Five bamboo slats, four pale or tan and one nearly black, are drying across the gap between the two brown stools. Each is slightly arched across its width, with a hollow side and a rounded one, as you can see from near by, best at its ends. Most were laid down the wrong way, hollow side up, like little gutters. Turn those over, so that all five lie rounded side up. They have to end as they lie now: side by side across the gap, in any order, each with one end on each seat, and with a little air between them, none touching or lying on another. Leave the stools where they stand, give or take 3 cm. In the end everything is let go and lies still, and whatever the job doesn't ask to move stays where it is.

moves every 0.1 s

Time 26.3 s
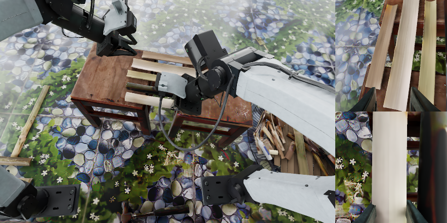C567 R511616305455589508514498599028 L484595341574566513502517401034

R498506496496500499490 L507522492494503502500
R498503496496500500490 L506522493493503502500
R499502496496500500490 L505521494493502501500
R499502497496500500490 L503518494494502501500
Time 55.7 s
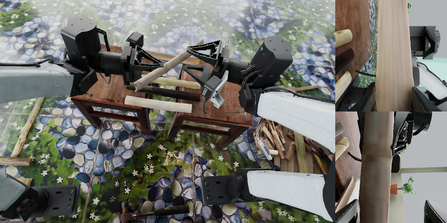C567 R517586325405503530498400506064 L503591320600506493506400506035

R487489517505505501500 L498469498504497493490
R486491517504505501500 L498475496506498494490
R487492516503505501500 L498478496506498496490
R492491516503505501500 L498479495507498496490
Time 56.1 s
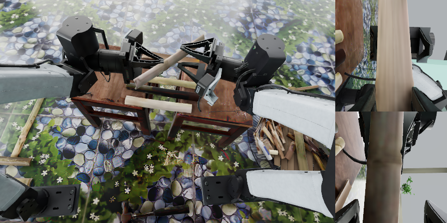C567 R513586327405503530498400504064 L503588320600503494503400508035

R492491515503505501500 L498482496507499497490
R492491515503505501500 L498488498505499498490
R490492514503504501500 L499497500
R489492515503504501500 L500503501
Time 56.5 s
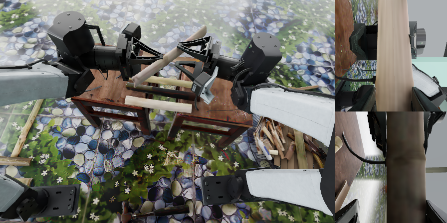C567 R511586328405503531498400504064 L502584319600500495500400502035

R492492514503504501500 L500503501
R495492513503505501500 L500503501
R497492512503505501500 L500502500
R498492511503504501500 L500502500
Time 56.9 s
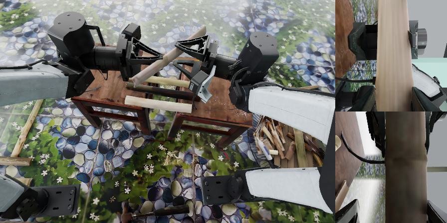C567 R510586328405503531498400504064 L502584319600500495500400502035

R497492511503504501500 L500502500
R497492510503503501500 L500502500
R498493509502503501500 L500502500
R499495506 L500502500
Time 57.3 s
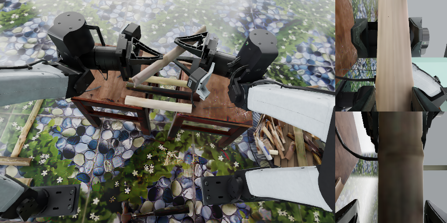C567 R509585330406502533498400502064 L502584319600500495500400502035

R500497503 L500502500
hold
hold
hold
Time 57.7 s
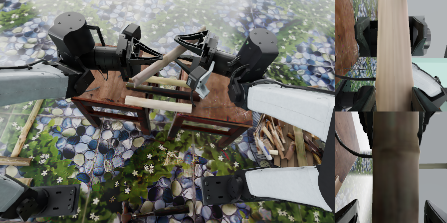C567 R509584331406502535499400502064 L502584319600500495501400502035

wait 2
R502499497
R504498495
R504498495
R503498495
R502498495
R503498495
R503498495500500500460
R503498495500499500460
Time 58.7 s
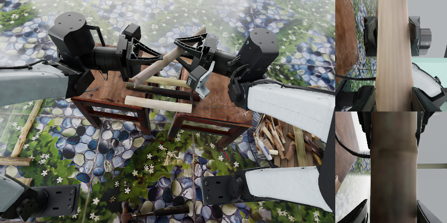C567 R510584331406502535499400502040 L502584319600500495501400502035

R502499495500499500479
R502500496500500500489
R502500496500500500489
R501500497500499500489
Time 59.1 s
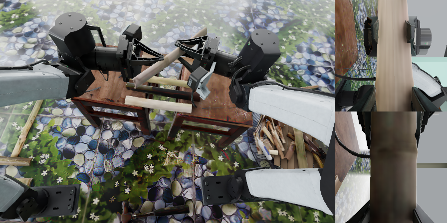C567 R510583330406502535499400502035 L503584318600500495500400502035

R500500498
hold
L499501501500500500519
L499501501500500500519
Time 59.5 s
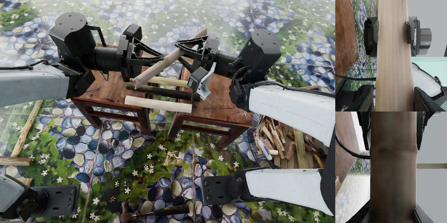C567 R510583330406502534499400502035 L503584318600500495500400502046

L499501501500500500513
R501500502
R501500503
R501500503
R504500499 L491501510
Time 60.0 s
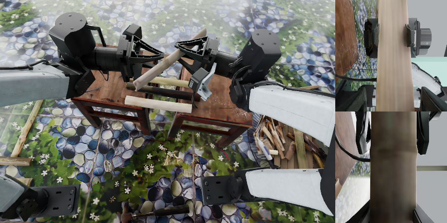C567 R510583329406502533499400502035 L503584318600500495500400502053

R507500495 L483501518
R510500492493506498490 L482499521507501503485
R510501491485510496490 L486496518514502505485
R509503493479512494490 L492494513521505508492
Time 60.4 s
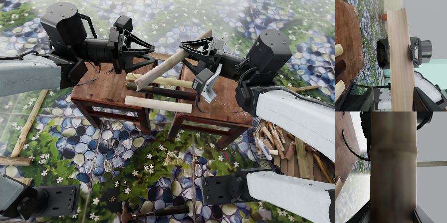C567 R513580326407504537498400507035 L497584326600504498503400495039

R509510498475515493490 L493496511523506509500
R508518504472516492490 L490498512524506511500
R507520507471516492490 L488502512523506511500
R505519508471515492490 L488507513522507512500
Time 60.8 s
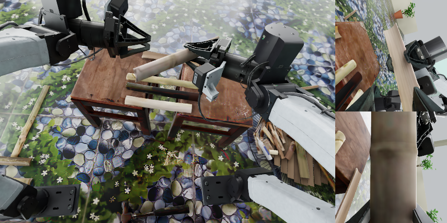C567 R516582326415520548496405531035 L494580332599513497512406468038

R503518507471514493490 L489514513520507513500
R502518507471514493490 L489518513519508513500
R502519507471514493490 L488518513519508513500
R501520508471514493490 L487516514520508513500
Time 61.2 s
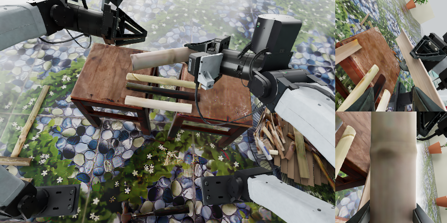C567 R517585328422535552496414552035 L491582338597524496518416449038

R501524510470513493490 L487516514520508513500
R500527510470513493490 L488516514520508513500
R499527509470512492490 L488516514520508514500
R498526508470512492490 L489517515519508514500
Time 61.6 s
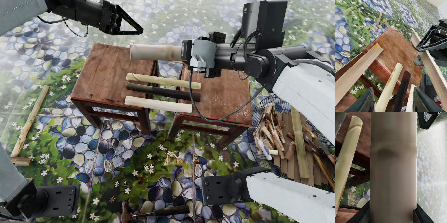C567 R517590332432555548500434575035 L488584346593537497524435427038

R497525508471511493490 L489516515519509513500
R497527506470511493490 L490517515519509513500
R496528504470510492490 L491517514519510513500
R496527502470510492490 L492517513519510513500
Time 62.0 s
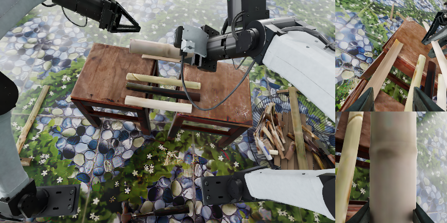C567 R517595335439568540506454588035 L486587353588547500524454414038

R496526500470509492490 L493517512519510513500
R496527497470508492490 L494517510518510512500
R496527494469508491490 L494517509518511512500
R496529492475505492490 L496517507519511512500
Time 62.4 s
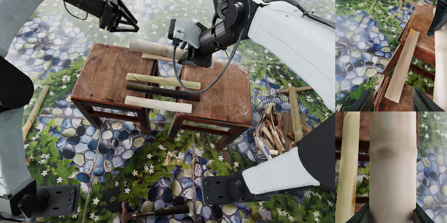C567 R516601338447582524513481597035 L484591358582557504519480404038

R497530491481503493490 L498517504519511512500
R498530490486501494490 L502517503519512511500
R497529493489499495490 L505516505519512511500
R496528496491498496490 L509514506521513510500
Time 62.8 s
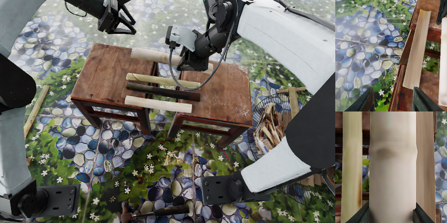C567 R516608337452586515516492598035 L482594361576564509510502401038

R496527496491498496490 L513514505521513509500
R496521496493498497490 L512512503515511506500
R495518496494498497490 L512510500508508504500
R495516496495498498490 L512503499505505502500
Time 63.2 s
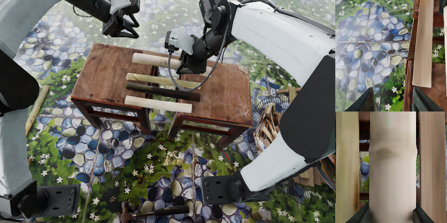C567 R516613337453588511516496599035 L484598362573568511501516401038

R495517496494498498490 L512505497502504501500
R495518496494498498490 L514507496500504500500
R495516496495498498490 L514509495498503500500
R495512496496498498490 L513512495497503500500
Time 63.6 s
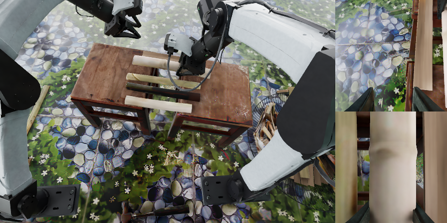C567 R516615336454588509516498599035 L485598361572568511498518402038

R495510496496497498490 L513513496497503500500
R495510496496497499490 L511512496497502500500
R495510496496497499490 L510509497498502500500
R495509497497497499490 L509505497
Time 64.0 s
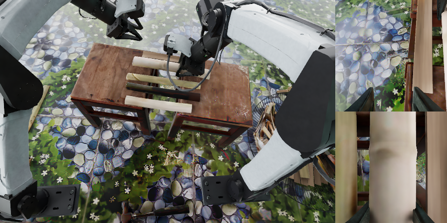C567 R516616336455589507516500599036 L486600361572569510497517402038

R496507497497498499490 L508506496
R497503498 L508505496
L508506496498502500500
L507506496
